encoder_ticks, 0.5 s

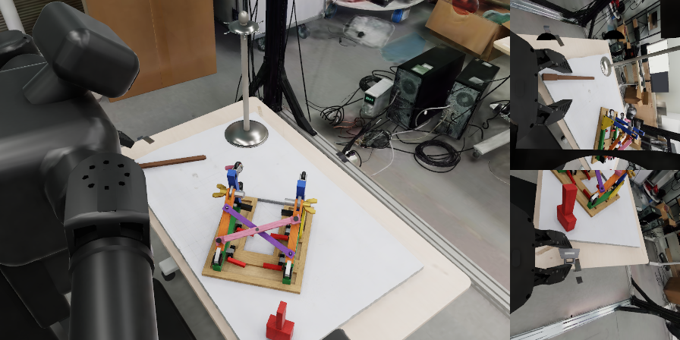R joints -85 -112 138 -125 -84 6 -9, 253 -404 44, 50 18 -85, 0 -98 -21, 43. L joints 79 31 34 -121 28 -9 -24, 197 382 97, 74 -30 -60, -41 -91 -6, 71. Camera -52 -630 977, 40 59 -70, 83 -56 0
1086,770,3618,623,1095,2114,1944,43,2950,2396,2432,675,2367,1941,1775,71

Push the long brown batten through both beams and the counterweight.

1086,770,3618,623,1095,2114,1944,0,2893,2383,2406,822,2401,1833,1698,72
